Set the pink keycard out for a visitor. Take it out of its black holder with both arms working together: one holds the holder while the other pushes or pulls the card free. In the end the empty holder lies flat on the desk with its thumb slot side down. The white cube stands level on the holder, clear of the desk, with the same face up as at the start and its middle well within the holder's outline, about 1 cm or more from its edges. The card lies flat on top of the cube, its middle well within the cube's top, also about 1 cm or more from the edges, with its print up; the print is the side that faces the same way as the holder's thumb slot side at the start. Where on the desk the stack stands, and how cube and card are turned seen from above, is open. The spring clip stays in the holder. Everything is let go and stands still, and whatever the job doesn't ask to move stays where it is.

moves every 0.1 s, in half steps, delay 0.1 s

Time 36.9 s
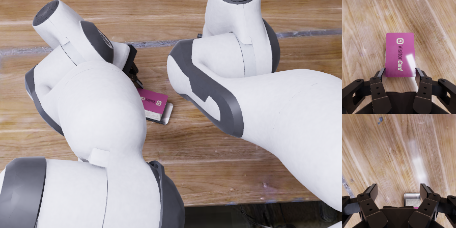C569 R523712350500600500472500404074e550595246 L475735349546588486471500404050e475615261

hold
hold
hold
hold
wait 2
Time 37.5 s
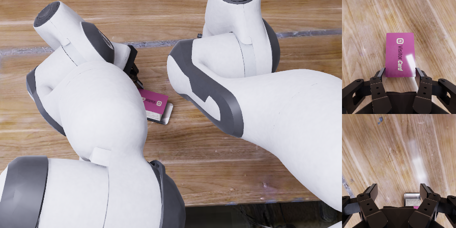C569 R523712350500600500472500404074e550595246 L476736350546588487471500404050e475615262

hold
L500500500500500500518
L500500500500500500518
L494488502500500500517
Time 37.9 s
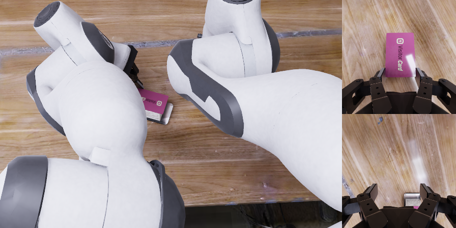C569 R523712350500600500472500404074e550595246 L476736350546588487471500404055e475615261

L488476503500500500509
L480458504
L478450504
L475438506
